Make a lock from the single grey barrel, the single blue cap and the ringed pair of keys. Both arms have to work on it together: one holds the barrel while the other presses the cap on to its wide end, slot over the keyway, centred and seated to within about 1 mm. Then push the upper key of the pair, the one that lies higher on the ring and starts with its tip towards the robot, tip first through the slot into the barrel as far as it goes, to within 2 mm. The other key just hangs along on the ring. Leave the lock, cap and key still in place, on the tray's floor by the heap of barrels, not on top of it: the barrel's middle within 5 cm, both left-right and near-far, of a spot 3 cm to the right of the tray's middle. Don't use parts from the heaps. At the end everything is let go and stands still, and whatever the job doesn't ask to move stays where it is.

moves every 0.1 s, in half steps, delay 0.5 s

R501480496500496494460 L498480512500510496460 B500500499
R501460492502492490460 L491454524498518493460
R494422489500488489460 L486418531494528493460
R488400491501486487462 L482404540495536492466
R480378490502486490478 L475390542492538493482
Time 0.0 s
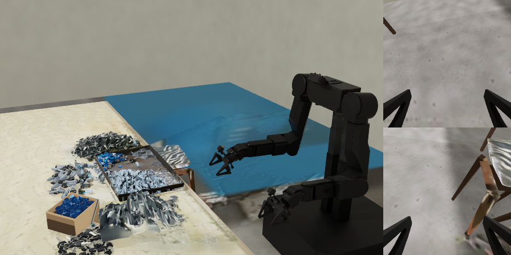C520 R531757787419554479466485593099e639732834 L581754654425553460463516591099e692732692

R485380488501486487492 L472386538491536495494
R488384487501486487500 L474392544492536493500
R487386489501486487500 L477396543493536491500
R489388489501486486500 L477396543495538492500
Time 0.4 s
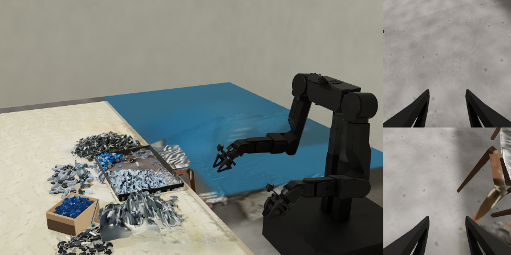C520 R534754786429566476459489591042e636731835 L582750660427562472478517596043e693731688

R488390491503486486500 L478398541493536491500
R489392489501484486500e390410569 L480402541493536491500
R491394490501484486500e365348632 L480402546495538492500e434430427
R491402512520482488500 L481406542494536489500e434416421
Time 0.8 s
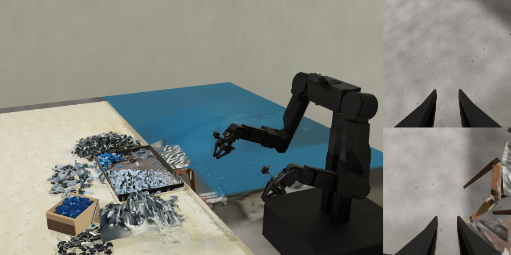C520 R534735782443576470449496586026e624727835 L579733669429570490505520598029e687726677

R495404502514482486500 L486410535488536487500
R502408479507482483500 L481410542494536489500
R500414489509484482500e430334531 L483418538492534486500e441346408
R492412503512488481500e443332525 L488424525488532482500e444334418
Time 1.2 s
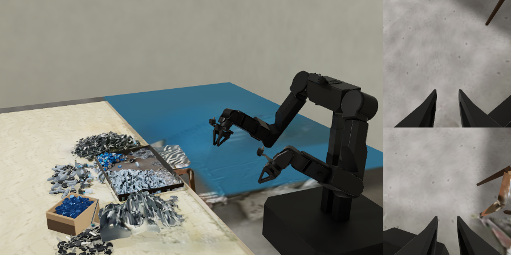C520 R534715778460583460440509580026e606716839 L576716679437577508533517593029e675717667

R486412508511490483500 L487424527489532483500
R487414499508488479500 L483424534493532484500
R491418496506488479500e478352491 L484426537494534483500e441348486
R483414504509492482500 L481422531491532484500e443340497
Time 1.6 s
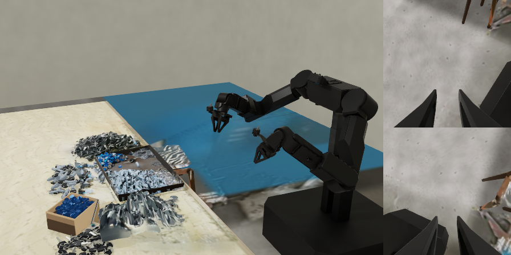C520 R535696775477588459431515571026e585683856 L573698690448582523559515580029e661698652

R484414509509494482500 L482422525491528484500
R485436505506494485500 L482436525495524485500
R486450503506496490500 L480448531496522488500e458388531
R494476498503498493500 L486474518497510492500e477428521
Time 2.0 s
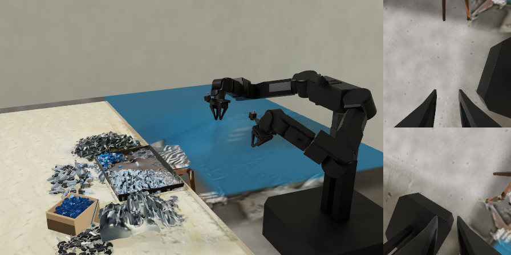C520 R536678772497592461426525563026e576653857 L572682698466588532579508561029e650669642

R494498500 L488490498
Re500488494 L496502499
Re500490494 L498506499
L498506499
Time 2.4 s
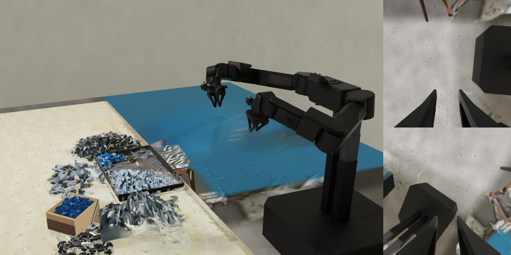C520 R535661772511592463425532558026e575629854 L571668705483592535591501542029e641644643

R499492497 L498506499
R499496497 L498504499
R499498497
hold
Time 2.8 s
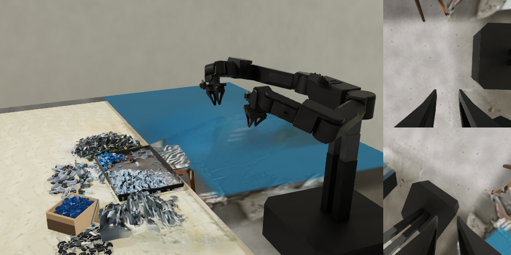C520 R534661772513593465426533559026e576624852 L569664706485593534592501539029e638635646

hold
hold
hold
B505500500
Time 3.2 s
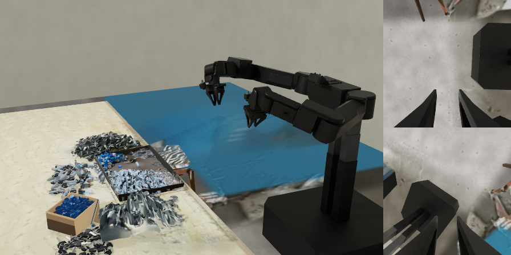C520 R534660772513593465426532559026e576623852 L569665706485593534592500539029e638635646

B510500500
B515500500
B519500500
B520500500
B521500500
B521499500
B521499500
B521499500
B521500500
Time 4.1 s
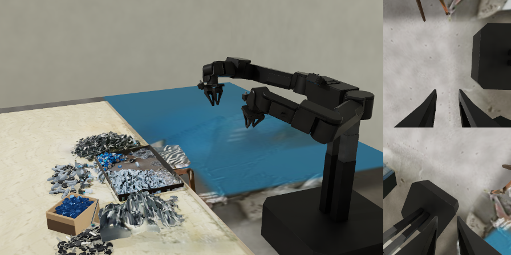C520 R531660771513593465426532559026e573623851 L566665704485593534592500540029e635635645

B521500500
B521500500
B521500500
B521499500
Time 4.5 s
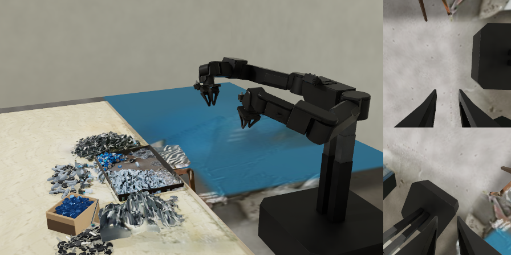C520 R527660769513593465426532559026e568623849 L562665703485593534592500540029e631635643

B520499500
B520499500
B520500500
B521500499
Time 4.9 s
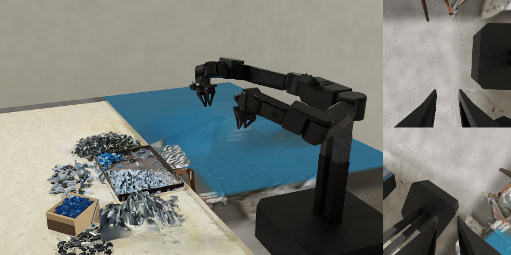C520 R522660767513593465426532559026e564623847 L557665701485593534592500540029e626635641

B521500500
B521500500
B521500500
B521500500
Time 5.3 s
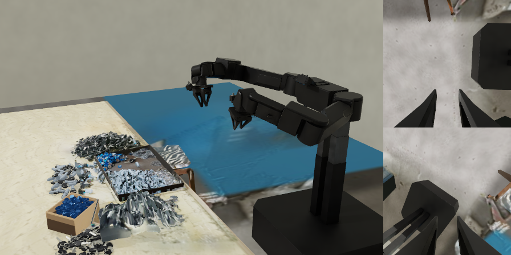C520 R517660766513593465426532559026e559623845 L552665699485593534592500540029e621635639

B521499500
B521499500
B521499500
B521500500
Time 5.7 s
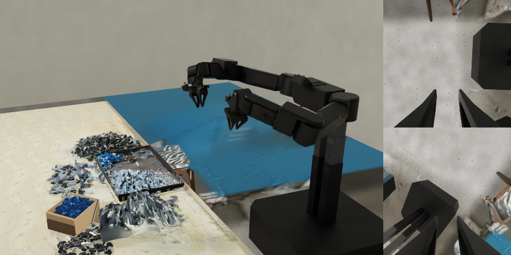C520 R512660764513593465426532559026e554623844 L547665697485593534592500540029e616635638

B521500500
B520500500
B520500500
B520500500
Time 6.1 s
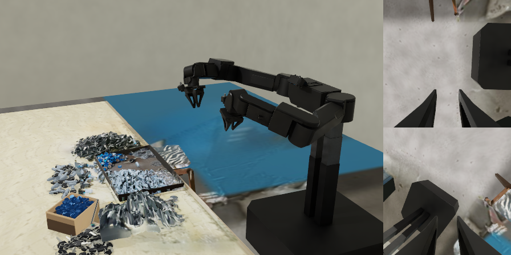C520 R508660762513593465426532559026e549623842 L543665695485593534592500540029e611635636

B521500500
B521499500
B521499500
B521499500
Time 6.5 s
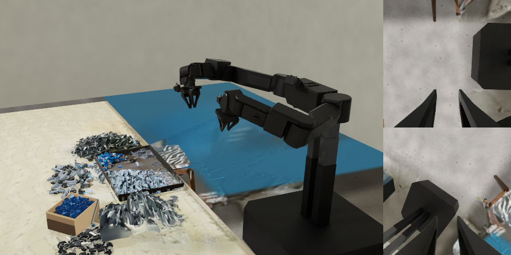C520 R503660760513593465426532559026e545623840 L538665694485593534592500540029e607635634

B521500500
B521500500
B521500500
B521500500
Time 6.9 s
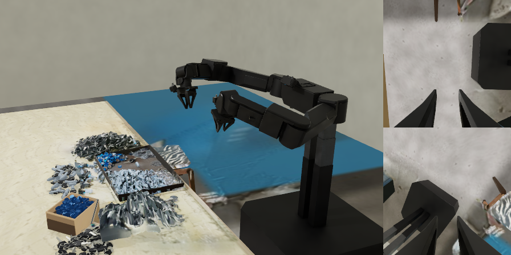C520 R498660758513593465426532559026e540623838 L533665692485593534592500540029e602635632

B521500500
B521499500
B520499500
B520499500
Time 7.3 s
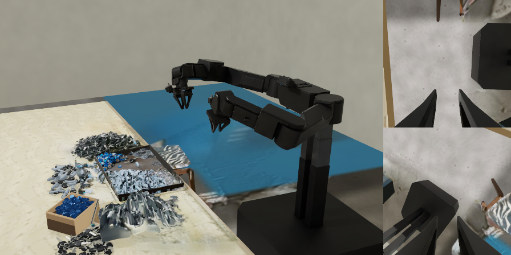C520 R493660756513593465426532559026e535623836 L528665690485593534592500540029e597635630

B520500500
B521500500
B521500500
B521500500
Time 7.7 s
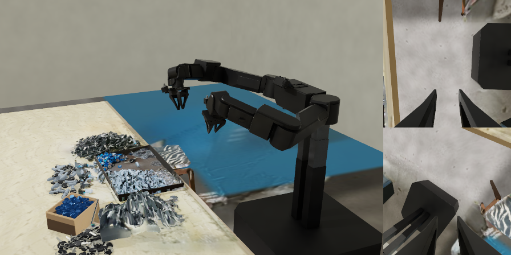C520 R489660755513593465426532559026e530623834 L524665688485593534592500540029e593635628

B521500500
B521500500
B521499500
B521499500
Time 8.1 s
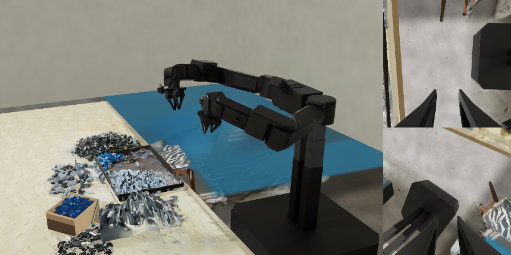C520 R484660753513593465426532559026e526623833 L519665686485593534592500540029e588635627

B521499500
B521500500
B521500500
B520500500
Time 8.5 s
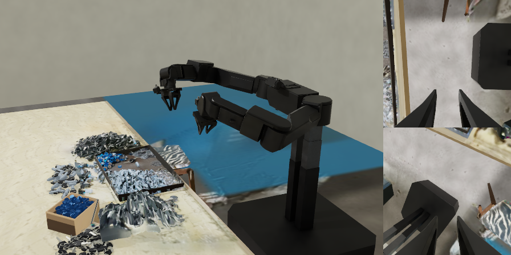C520 R479660751513593465426532559026e521623831 L514665684485593534592500540029e583635625

B520500500
B520500500
B521500500
B521499500
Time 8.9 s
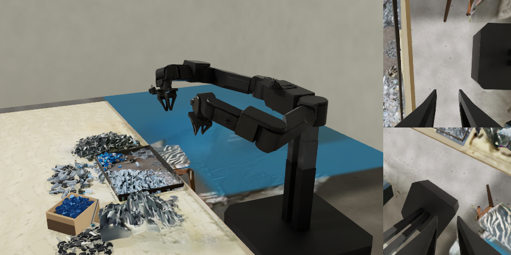C520 R474660749513593465426532559026e516623829 L509665683485593534592500540029e578635623

B521499500
B521499500
B521500500
B521500500
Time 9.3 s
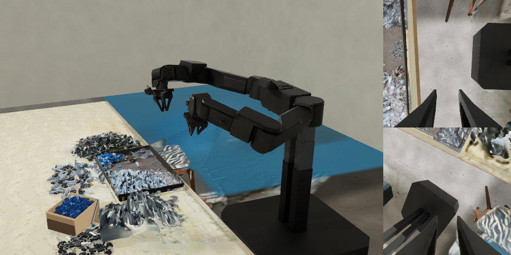C520 R470660747513593465426532559026e512623827 L505665681485593534592500540029e574635621

B521500500
B521500500
B521500500
B521500500
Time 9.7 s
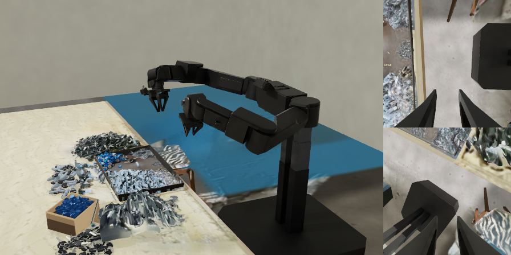C520 R465660746513593465426532559026e507623825 L500665679485593534592500540029e569635619

B521500500
B520499500
B520499500
B520499500
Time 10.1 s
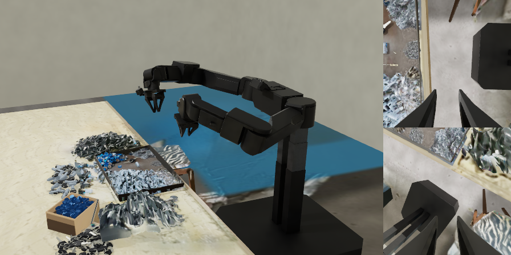C520 R460660744513593465426532559026e502623823 L495665677485593534592500540029e564635617

B521500500
B521500500
B521500500
B521500500
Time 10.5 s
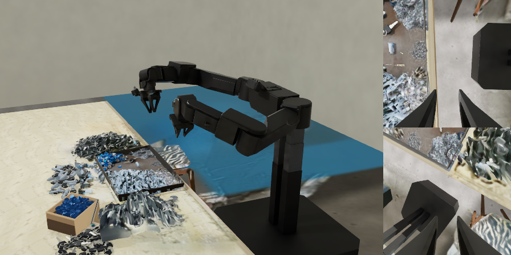C520 R455660742513593465426532559026e497623822 L490665675485593534592500540029e559635616

B521500500
B521500500
B521500500
B521500500
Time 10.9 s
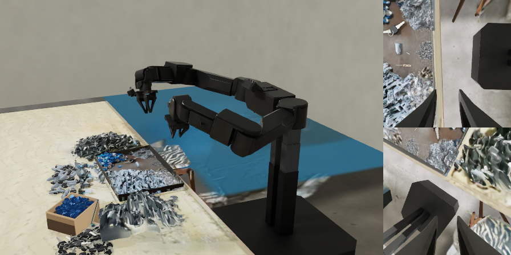C520 R451660740513593465426532559026e493623820 L486665674485593534592500540029e555635614

B521500500
B521499500
B520499500
B520499500
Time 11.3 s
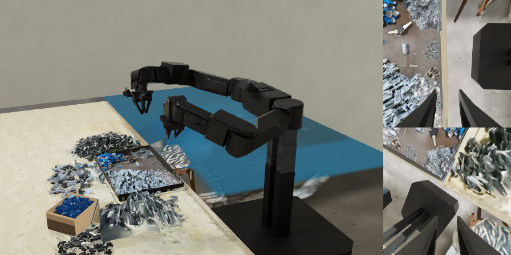C520 R446660738513593465426532559026e488623818 L481665672485593534592500540029e550635612

B520499500
B521500500
B521500500
B521500500
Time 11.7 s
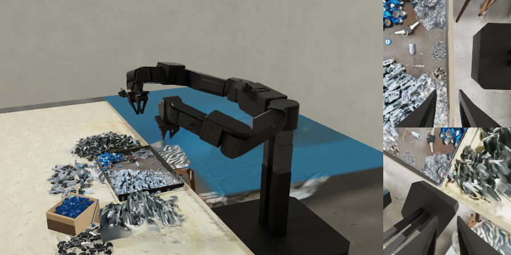C520 R441660736513593465426532559026e483623816 L476665670485593534592500540029e545635610

B521500500
B521500500
B521500500
B521500500
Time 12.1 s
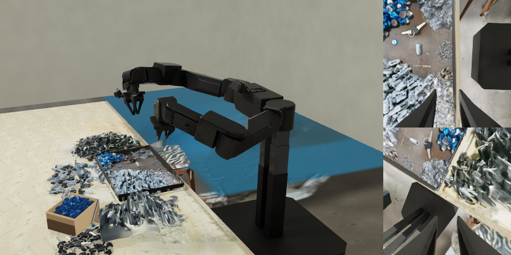C520 R437660735513593465426532559026e478623814 L472665668485593534592500540029e541635608

B521500500
B521499500
B516499500
B511500500
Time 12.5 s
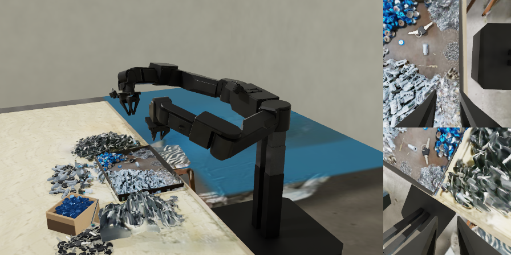C520 R432660733513593465426532559026e474623812 L467665666485593534592500540029e536635606

B506500500
hold
hold
hold
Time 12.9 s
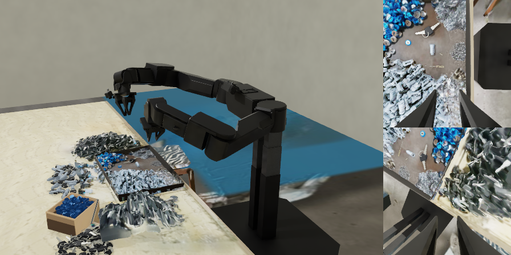C520 R427660731513593465426532559026e469623811 L462665664485593534592500540029e531635605

L490514509494500498500
L481528516489500496500
L468546528484498492500e458474537
L462556530482496491500e451466548
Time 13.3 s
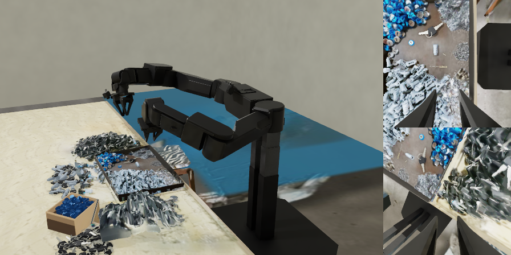C520 R425660730513593465426532559026e467623810 L460665664485593534592500540029e529635604

L469540514481496495500
L465524519484498496500
L460536519481496495500e455468555
L463538524481496495500e455462560
L471530514482498497500
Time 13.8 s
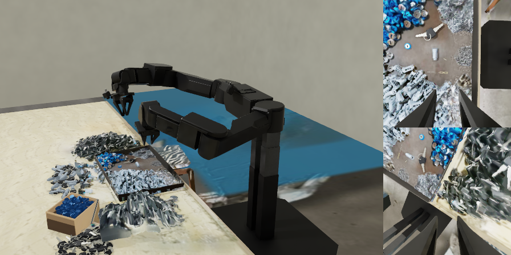C520 R425660730513593465426532559026e467623810 L457673668490596528592498540029e524635609

L473524504490496498500
L476528501491496496500e479478537
L481526504490498498500e480468540
L487516499490500498500
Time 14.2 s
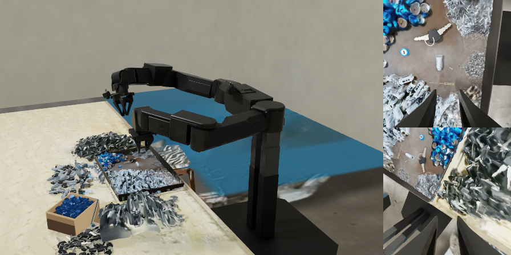C520 R425660730513593465426532559026e467623810 L451682674495598517591498541029e515631618

L490500498
L493504495e499472514
L498510495e498468516
L496506488493498502500
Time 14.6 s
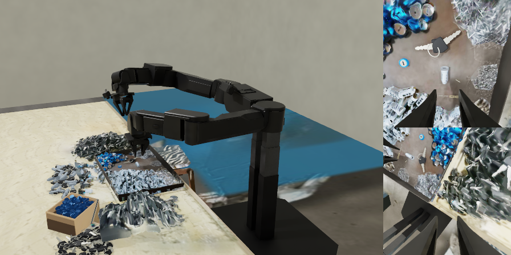C520 R425660730513593465426532559026e467623810 L447689676497599510591498542029e509629625

L495502496
L497506497
L499504497e498486510
Le498484510
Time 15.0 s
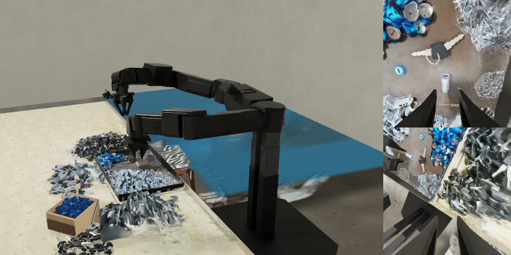C520 R425660730513593465426532559026e467623810 L446693677498600509591498542029e507626629

L499494497
L496486500
L497488501
L497490501
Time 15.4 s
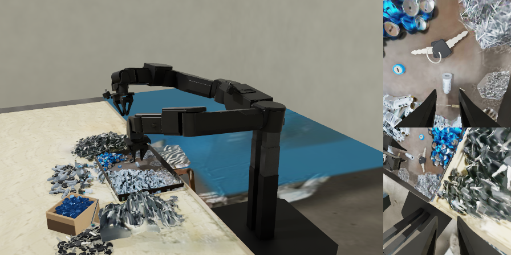C520 R425660730513593465426532559026e467623810 L445694677497600508590499543029e507624631

L497494501
hold
hold
hold
